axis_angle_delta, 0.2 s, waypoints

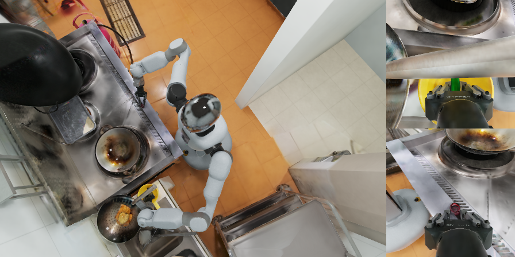R 200 -468 231, 40 49 -78, 79 -62 2, 27. L 518 123 201, -10 -42 -90, -99 -5 13, 24. Camera 146 160 1754, -11 -16 -98, -82 57 0

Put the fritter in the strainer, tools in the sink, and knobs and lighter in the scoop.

right position: -0.2 0.0 -0.2; rotation: 0.11 0.99 0.10 0.5; gripper: 0.0
left position: -0.1 -0.2 -1.9; rotation: 0.85 -0.13 -0.51 3.5; gripper: 0.0
